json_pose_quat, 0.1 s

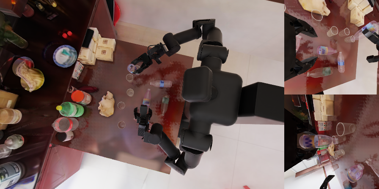R 442 -148 199, 66 60 -45, -57 79 21, 56. L 295 107 115, 11 -55 -83, -99 -17 -2, 85. Camera 275 207 1349, 4 -16 -99, -97 -24 0
{"right": {"position": [0.442, -0.148, 0.199], "rotation": [0.463, -0.209, 0.826, 0.244], "gripper": 0.056}, "left": {"position": [0.295, 0.107, 0.115], "rotation": [0.182, 0.727, -0.620, 0.232], "gripper": 0.085}}

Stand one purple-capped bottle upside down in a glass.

{"right": {"position": [0.447, -0.137, 0.198], "rotation": [0.498, -0.244, 0.791, 0.259], "gripper": 0.015}, "left": {"position": [0.291, 0.096, 0.108], "rotation": [0.186, 0.718, -0.633, 0.222], "gripper": 0.084}}
